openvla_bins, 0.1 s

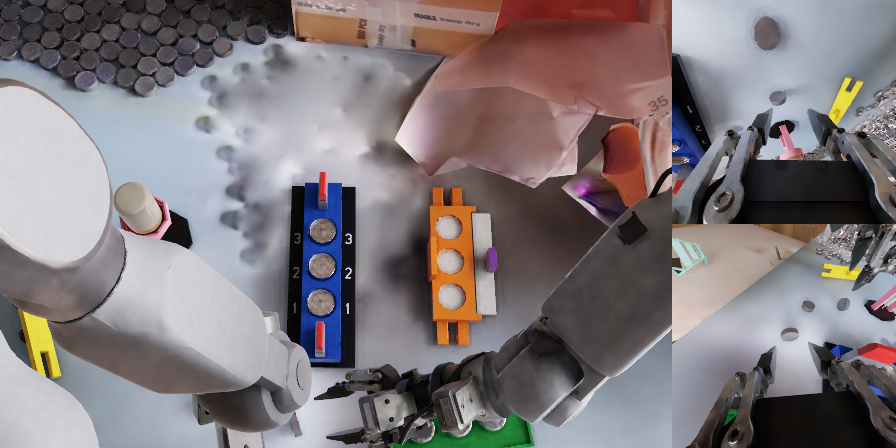R -11 249 925, -77 30 56, -30 -95 8, 50. L -196 149 917, -41 4 91, -90 13 -41, 51. Camera 1002, 0 -34 -94

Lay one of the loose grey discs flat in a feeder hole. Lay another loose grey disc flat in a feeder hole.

129 128 128 128 128 128 146 127 130 131 137 135 118 145
